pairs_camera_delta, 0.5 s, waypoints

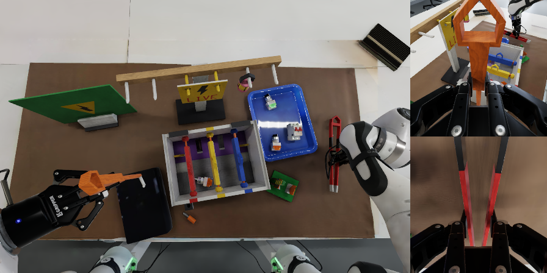R 574 121 830, -6 53 84, 99 11 0, 31. L -210 99 418, 72 -35 59, 52 85 -13, 20. Camera 866, 2 -15 -99

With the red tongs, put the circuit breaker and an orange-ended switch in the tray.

R: position x=+0 y=+4 z=+20 rotation rx=-0.1 ry=-0.2 rz=-0.6 grip=-31 | L: position x=+0 y=+0 z=+0 grip=-20
